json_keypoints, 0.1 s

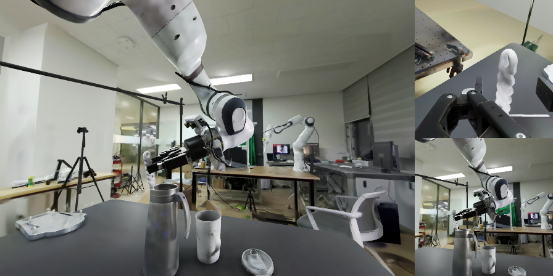R 500 42 296, -63 69 -36, 68 71 16, 67. Camera 190 -279 344, 91 42 8, 42 -91 1
{"arm": {"points": [575.9, -40.8, 339.2, 470.7, 11.0, 289.2, 529.8, 72.6, 303.3]}}

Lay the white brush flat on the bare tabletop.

{"arm": {"points": [570.5, -41.2, 335.8, 465.0, 9.3, 284.8, 523.7, 71.4, 298.3]}}
